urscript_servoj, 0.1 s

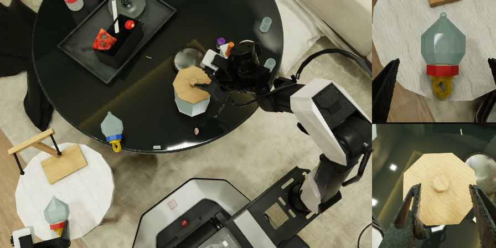R joints -1 108 -52 -17 22 -18, 440 -276 207, 72 37 -59, 47 -88 1, 46. L joints 6 121 -18 -60 -23 19, 366 314 92, 71 -29 -64, -37 -93 0, 96. Camera 167 -18 992, 23 -17 -96, -59 -81 0
servoj([-0.0164, 1.8931, -0.9152, -0.2955, 0.3892, -0.3197]) # right
rq_move(138) # right
servoj([0.1100, 2.1126, -0.3192, -1.0509, -0.3950, 0.3363]) # left
rq_move(13) # left

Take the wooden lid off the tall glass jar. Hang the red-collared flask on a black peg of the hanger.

servoj([-0.0113, 1.9288, -0.9604, -0.2630, 0.3916, -0.3363]) # right
rq_move(141) # right
servoj([0.1084, 2.1509, -0.3330, -1.0682, -0.3965, 0.3406]) # left
rq_move(16) # left
